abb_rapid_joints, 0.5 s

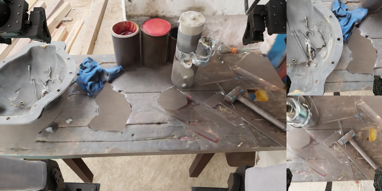R joints -12 77 98 -83 -7 -12, 280 -268 313, 47 2 -88, 2 -100 -2, 94. L joints 13 76 98 -85 7 9, 269 273 318, 47 -1 -88, 2 -100 3, 94. Camera -90 -7 567, 62 3 -78, 4 -100 -1
T_ROB_R: MoveAbsJ [-12.5,77.3,98.1,-83.4,-7.0,-11.7], vmax, fine, tool0;
T_ROB_R: g_MoveTo 94.0;
T_ROB_L: MoveAbsJ [12.8,75.8,98.3,-84.6,7.0,9.4], vmax, fine, tool0;
T_ROB_L: g_MoveTo 94.0;

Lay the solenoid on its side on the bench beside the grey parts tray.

T_ROB_R: MoveAbsJ [-13.0,72.2,86.2,-71.3,-13.9,-17.8], vmax, fine, tool0;
T_ROB_R: g_MoveTo 55.4;
